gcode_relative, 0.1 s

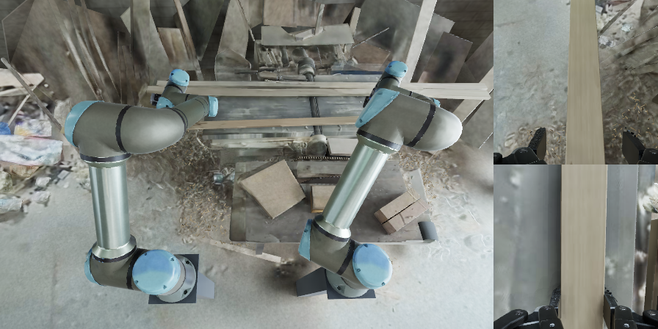R 704 -551 20, 0 0 -100, -100 -1 0, 42. L 695 429 34, -1 44 -90, 100 0 0, 74. Camera -97 48 1047, 48 -1 -88, -2 -100 0

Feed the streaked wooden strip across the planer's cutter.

T1 G91 G1 X-0.1 Y-19.3 Z-0.2 A0.0 B0.0 C0.0 S0.9
T2 G91 G1 X0.1 Y20.7 Z1.0 A-5.4 B0.2 C-0.1 S75.1
